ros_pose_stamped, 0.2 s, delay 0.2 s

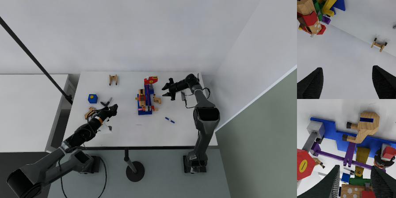R 419 -149 133, 14 63 -77, -97 -6 -23, 42. L 263 163 215, 82 -30 -48, 2 86 -51, 65. Camera -120 -36 980, 50 -1 -87, 0 -100 1
right_pose: {position: {x: 0.4190, y: -0.1490, z: 0.1332}, orientation: {x: -0.711, y: 0.615, z: 0.160, w: 0.302}}
right_gripper: {position: 0.0418}
left_pose: {position: {x: 0.2631, y: 0.1625, z: 0.2154}, orientation: {x: -0.113, y: 0.852, z: -0.238, w: 0.452}}
left_gripper: {position: 0.0650}

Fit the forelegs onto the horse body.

right_pose: {position: {x: 0.4186, y: -0.1477, z: 0.1084}, orientation: {x: -0.639, y: 0.701, z: 0.197, w: 0.247}}
right_gripper: {position: 0.0423}
left_gripper: {position: 0.0654}
